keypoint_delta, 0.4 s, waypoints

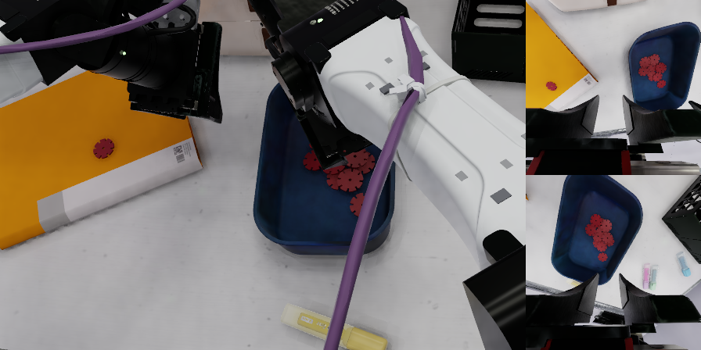R -54 558 334, -10 91 41, 94 -5 34, 41. L -236 552 407, 17 90 40, 95 -4 -32, 46. Camera 689, -24 85 47, 96 27 0

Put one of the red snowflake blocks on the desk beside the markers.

R463568539517513475525521436 L500500499503500502494499504
